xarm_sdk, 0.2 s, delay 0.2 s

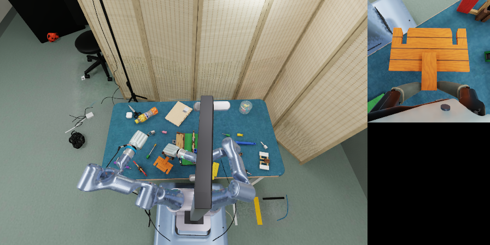R 302 170 90, -27 24 -93, 54 84 6, 21, tips -6 74 132, -4 120 140, -12 86 85, -30 86 81, -49 91 78. L 353 315 261, 27 1 -96, 85 -47 24, 62, tips -8 54 136, -7 136 144, 5 86 85, 23 87 81, 41 93 78. Camera -154 43 1403, 49 1 -87, -1 -100 -1
right.set_servo_cartesian([302.2, 170.1, 89.5, 176.5, -20.8, 148.8])
right.set_gripper_position(180)
right.move_thumb(-5.8, 74.4, 132.4)
right.move_index(-4.2, 119.7, 139.7)
right.move_middle(-12.2, 85.8, 85.3)
right.move_ring(-30.1, 85.6, 80.7)
right.move_little(-49.1, 90.8, 77.9)
left.set_servo_cartesian([353.4, 315.0, 260.8, 166.2, -7.9, 63.1])
left.set_gripper_position(527)
left.move_thumb(-8.1, 54.4, 136.1)
left.move_index(-7.2, 135.9, 144.4)
left.move_middle(4.7, 85.7, 85.4)
left.move_ring(22.6, 86.9, 81.1)
left.move_little(41.1, 93.4, 78.4)

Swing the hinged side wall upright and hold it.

right.set_servo_cartesian([345.2, 145.3, 124.2, 173.8, -9.4, 151.6])
right.set_gripper_position(0)
right.move_index(-4.2, 119.5, 139.6)
right.move_ring(-30.1, 85.5, 80.8)
left.set_servo_cartesian([356.1, 302.6, 233.1, 170.3, 2.1, 67.7])
left.set_gripper_position(594)
left.move_thumb(-8.1, 55.0, 136.1)
left.move_index(-7.2, 135.3, 144.4)
left.move_middle(4.7, 85.7, 85.5)
